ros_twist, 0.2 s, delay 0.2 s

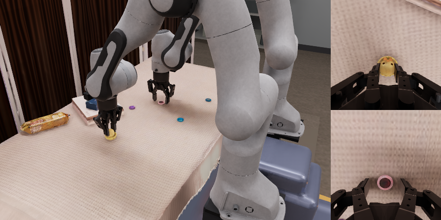R 490 -187 21, 0 1 -100, -100 -1 0, 56. L 531 164 40, 0 0 -100, -18 -98 0, 27. Camera -123 952 715, 40 -77 -50, -89 -46 1

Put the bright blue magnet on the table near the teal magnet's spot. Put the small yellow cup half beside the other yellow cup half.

right_twist: {linear: {x: 0.003, y: -0.001, z: -0.001}, angular: {x: 0.00, y: 0.00, z: 0.00}}
right_gripper: {position: 0.016}
left_twist: {linear: {x: 0.005, y: -0.001, z: 0.002}, angular: {x: 0.00, y: 0.00, z: -0.01}}
left_gripper: {position: 0.050}
